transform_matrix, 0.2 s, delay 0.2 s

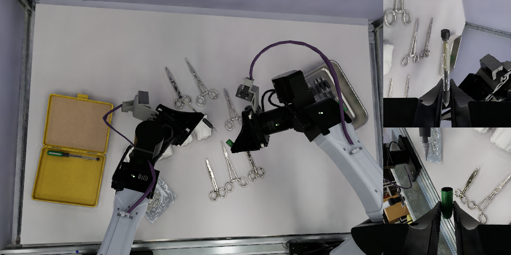R 327 -7 146, -22 78 -58, 45 -45 -77, 15. L 402 98 160, 71 -57 -42, 34 -24 91, 7. Camera 303 199 850, 10 -13 -99, -1 -99 13
right matrix: 0.867 0.447 -0.219 0.327 0.431 -0.452 0.781 -0.007 0.250 -0.772 -0.585 0.146; gripper: 0.015
left matrix: 0.617 0.343 0.709 0.402 0.787 -0.240 -0.569 0.098 -0.025 0.908 -0.417 0.160; gripper: 0.007

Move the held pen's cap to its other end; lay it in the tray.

right matrix: 0.867 0.447 -0.218 0.327 0.431 -0.454 0.780 -0.007 0.250 -0.771 -0.586 0.146; gripper: 0.000
left matrix: 0.719 -0.241 0.651 0.392 0.327 -0.710 -0.623 0.096 0.613 0.662 -0.432 0.145; gripper: 0.000
